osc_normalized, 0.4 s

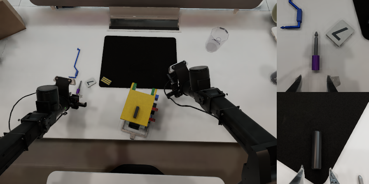R 459 -163 44, 54 28 -79, 50 -86 3, 31. L 387 281 41, 63 -9 -77, -14 -99 0, 28. Camera 143 -4 756, 35 1 -94, 4 -100 0

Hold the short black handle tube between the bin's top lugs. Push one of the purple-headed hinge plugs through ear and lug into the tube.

[0.025, 0.015, -0.020, 0.013, 0.006, -0.010, 0.30, 0.000, 0.000, 0.000, 0.000, 0.000, 0.000, 0.34]
